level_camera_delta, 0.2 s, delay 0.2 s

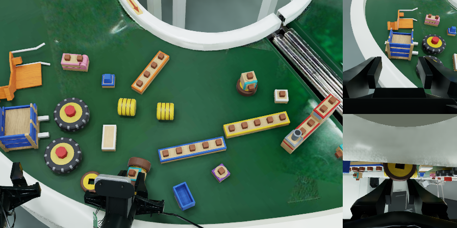R -85 961 311, 14 50 86, -99 4 14, 25. L -332 846 284, -17 52 84, 98 -1 21, 52. Camera 1019, 0 90 43, 100 0 0

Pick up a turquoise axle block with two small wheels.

R499482497505499505475 L500500500500500500499
